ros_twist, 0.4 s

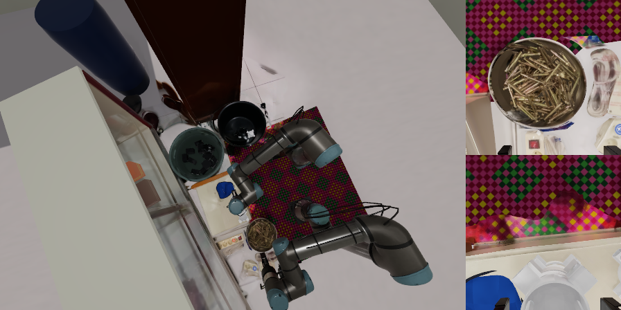R 450 28 329, -5 -5 -100, 1 100 -5, 76. L 401 400 417, -4 -6 -100, 1 100 -6, 76. Camera 450 -31 1459, -6 -21 -98, -95 30 -1

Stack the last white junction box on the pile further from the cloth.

right_twist: {linear: {x: -0.017, y: -0.041, z: 0.148}, angular: {x: 0.00, y: 0.03, z: 0.00}}
right_gripper: {position: 0.068}
left_twist: {linear: {x: 0.000, y: 0.000, z: 0.000}, angular: {x: 0.00, y: 0.00, z: 0.00}}
left_gripper: {position: 0.076}
